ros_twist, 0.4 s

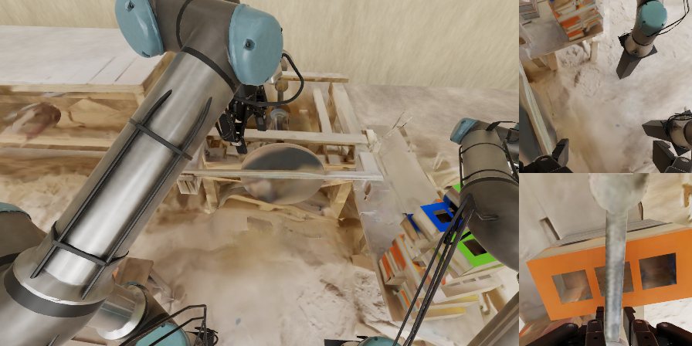R 432 -677 188, -32 12 -94, -34 -94 0, 24. L 362 66 533, -13 -22 -97, -91 42 2, 88. Camera -71 37 896, 68 2 -73, 4 -100 1

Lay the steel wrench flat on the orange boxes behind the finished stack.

right_twist: {linear: {x: 0.001, y: 0.001, z: -0.005}, angular: {x: 0.00, y: 0.01, z: 0.00}}
right_gripper: {position: 0.045}
left_twist: {linear: {x: 0.000, y: 0.000, z: 0.000}, angular: {x: 0.00, y: 0.00, z: 0.00}}
left_gripper: {position: 0.088}
